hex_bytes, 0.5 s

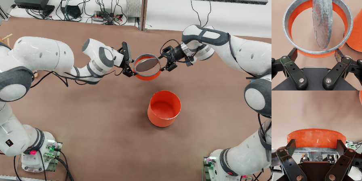R 165 902 628, -70 71 -9, 11 -1 -99, 84. L 14 920 609, 67 73 12, 17 1 -98, 84. Camera 1124, 2 90 45, 100 -2 0

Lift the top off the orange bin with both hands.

9D572CA1680E7FE80B0005E272B9CE80E80A7FE000
